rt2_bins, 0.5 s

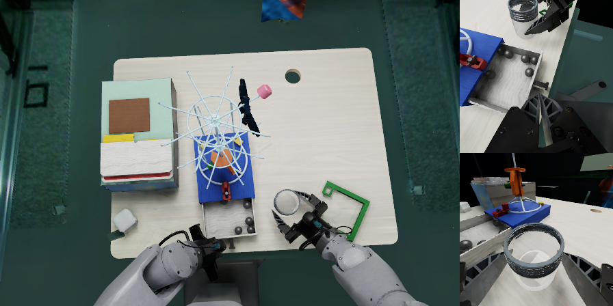R 272 -197 32, 70 56 -44, 62 -78 -1, 77. L 162 -14 50, 18 -47 -87, -93 -36 0, 0. Camera 149 -38 1163, 23 -1 -97, -5 -100 0

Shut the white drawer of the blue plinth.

0 118 120 134 128 128 128 0 132 125 122 128 128 128 255
